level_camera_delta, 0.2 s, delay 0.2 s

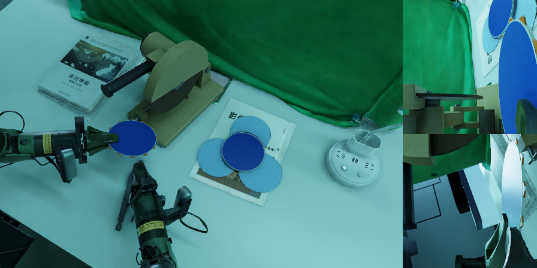R -136 685 270, -30 18 94, -19 95 -24, 26. L -209 693 357, 94 25 22, -20 95 -25, 3. Camera 829, 1 88 47, 100 -1 0

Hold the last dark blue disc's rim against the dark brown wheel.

R498501509500500500501 L500499500500500500497
